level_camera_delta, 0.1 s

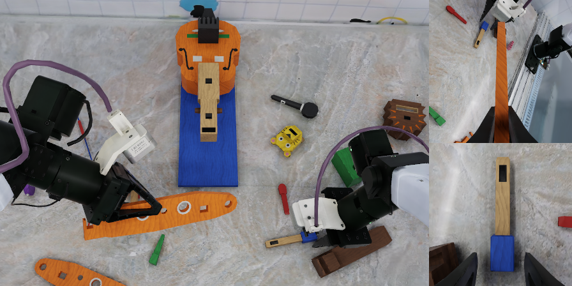R 202 818 247, -44 89 -10, -20 1 98, 39. L -74 616 224, 80 60 -11, 37 -63 -68, 9. Camera 841, 2 88 47, 100 -2 0

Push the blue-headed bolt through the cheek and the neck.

R496506500501501501499 L500500500500500500491
